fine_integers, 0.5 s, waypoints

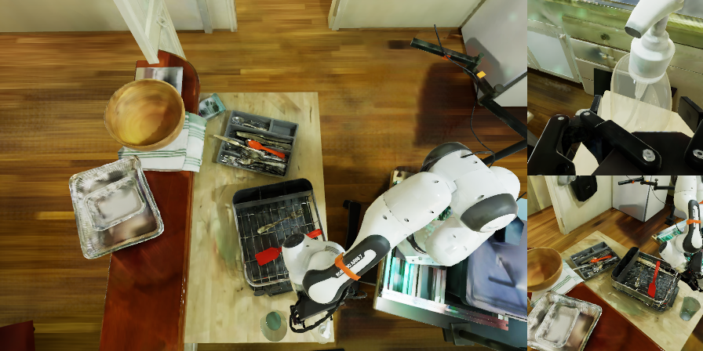R 345 384 155, -46 65 -60, 82 57 0, 84. Camera 565 249 1239, 7 -28 -96, -97 -26 0
34475,38422,15468,-10474,-20097,-5199,8440

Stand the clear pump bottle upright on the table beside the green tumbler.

38096,33258,21491,-10539,-20074,-5139,8440
